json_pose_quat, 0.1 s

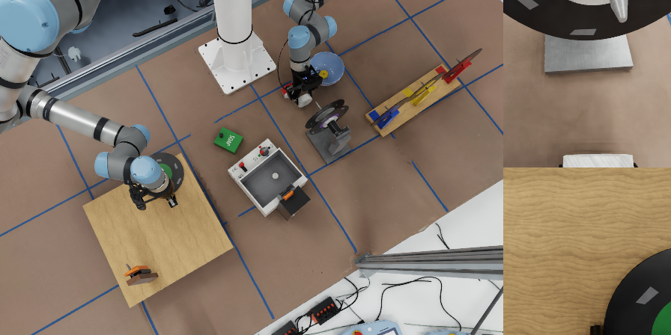R 424 -511 114, 3 1 -100, -100 0 -3, 0. L 318 143 36, 39 -3 -92, -7 -100 0, 61. Camera 787 -377 1445, -22 13 -97, 50 86 0
{"right": {"position": [0.424, -0.511, 0.114], "rotation": [0.013, -0.706, 0.708, -0.009], "gripper": 0.000}, "left": {"position": [0.318, 0.143, 0.036], "rotation": [0.007, 0.980, -0.034, 0.198], "gripper": 0.061}}

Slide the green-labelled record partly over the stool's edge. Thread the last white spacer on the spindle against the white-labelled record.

{"right": {"position": [0.417, -0.511, 0.114], "rotation": [0.013, -0.707, 0.707, -0.009]}, "left": {"position": [0.318, 0.144, 0.036], "gripper": 0.021}}
